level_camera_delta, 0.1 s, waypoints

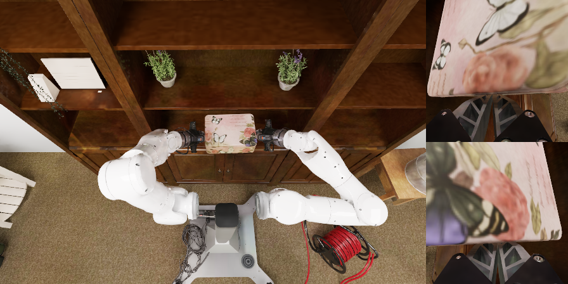R 202 952 576, -50 67 54, 2 -62 79, 0. L -60 953 566, 51 69 52, 1 59 -80, 0. Camera 1264, -1 87 49, 100 1 0

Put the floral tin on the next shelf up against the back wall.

R485422467500488501501 L509417475502497497500
